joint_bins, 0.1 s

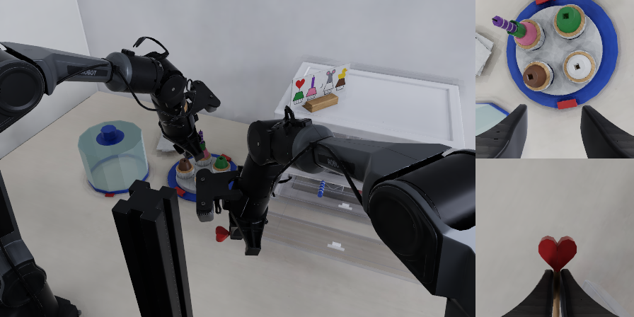R joints 43 106 -76 11 52 -74, 229 37 126, 2 27 -96, 88 45 14, 4. L joints -21 100 -68 17 44 7, 390 223 150, 38 10 -92, -50 -81 -30, 39. Camera -199 -140 657, 72 30 -62, 38 -93 0

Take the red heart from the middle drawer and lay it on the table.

132 142 121 129 129 120 0 132 123 136 116 119 125 116
